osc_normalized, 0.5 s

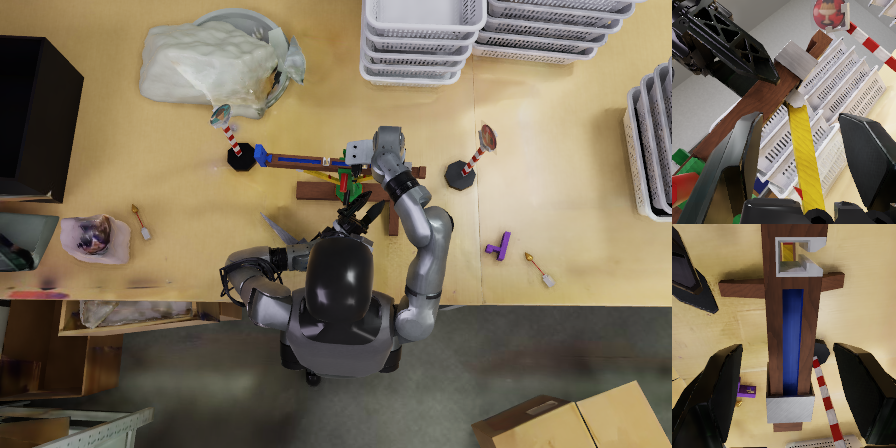R 329 -72 242, 3 -8 -100, 100 -3 4, 56. L 268 -48 195, 69 -62 38, -15 -63 -76, 46. Camera -48 9 1340, 21 2 -98, 10 -100 0

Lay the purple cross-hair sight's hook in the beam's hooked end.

[-0.052, -0.344, 0.188, -0.007, -0.423, -0.175, -0.37, 0.000, 0.000, 0.000, 0.000, 0.000, 0.000, -0.14]
